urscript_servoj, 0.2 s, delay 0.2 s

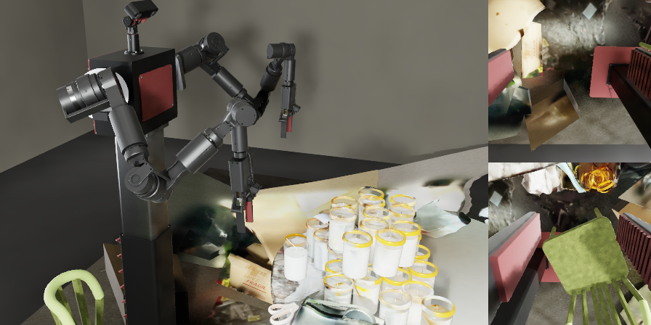R joints -62 64 100 -108 46 127 36, 465 -311 207, 6 1 -100, 0 -100 -1, 62. L joints 51 72 -97 -112 -48 142 -51, 369 463 252, -2 -2 -100, 4 -100 2, 86. Camera 981 -1740 959, -32 88 -34, 94 34 0
servoj([-1.0802, 1.1110, 1.7446, -1.8903, 0.7969, 2.2195, 0.6247]) # right
rq_move(71) # right
servoj([0.8911, 1.2621, -1.6879, -1.9616, -0.8372, 2.4822, -0.8830]) # left
rq_move(0) # left

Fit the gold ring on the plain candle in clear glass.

servoj([-1.0386, 1.1371, 1.6695, -1.8510, 0.7508, 2.1846, 0.6498]) # right
rq_move(74) # right
